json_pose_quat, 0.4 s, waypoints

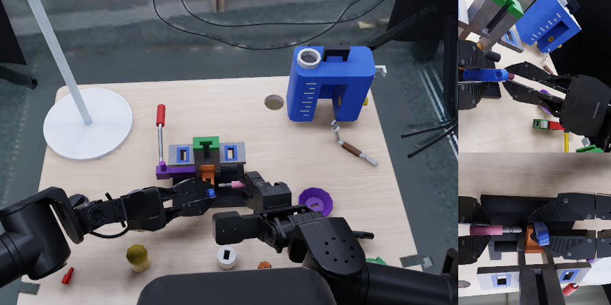R 480 -63 46, 68 24 -69, 71 0 70, 14. L 455 21 63, 41 -80 -43, -85 -17 -50, 16. Camera 19 0 906, 54 -3 -84, -5 -100 0
{"right": {"position": [0.480, -0.063, 0.046], "rotation": [0.188, 0.618, 0.680, 0.346], "gripper": 0.014}, "left": {"position": [0.455, 0.021, 0.063], "rotation": [0.134, 0.565, -0.630, 0.515], "gripper": 0.016}}

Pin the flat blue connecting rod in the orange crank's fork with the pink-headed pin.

{"right": {"rotation": [0.188, 0.618, 0.681, 0.346], "gripper": 0.000}, "left": {"position": [0.462, 0.020, 0.066], "rotation": [0.152, 0.547, -0.647, 0.508], "gripper": 0.000}}
